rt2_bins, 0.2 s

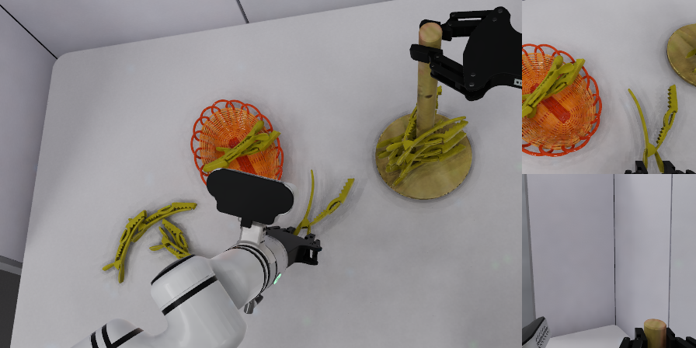R 467 -46 322, 39 91 -9, 92 -40 0, 22. L 342 127 44, 39 -14 -91, -35 -94 -1, 23. Camera 144 -12 863, 33 22 -92, 2 -97 -22

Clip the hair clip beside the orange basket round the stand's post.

0 128 128 128 128 128 128 255 121 118 147 128 129 101 217
